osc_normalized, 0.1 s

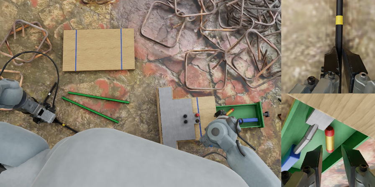R 329 -292 63, 40 -25 -88, 55 83 1, 24. L 82 404 11, -14 -36 -92, -98 17 8, 8. Camera 108 20 1174, 18 6 -98, 31 -95 0

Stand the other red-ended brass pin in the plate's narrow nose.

[0.021, -0.017, -0.053, 0.000, 0.000, 0.000, 0.50, 0.000, 0.000, 0.000, 0.000, 0.000, 0.000, 1.00]
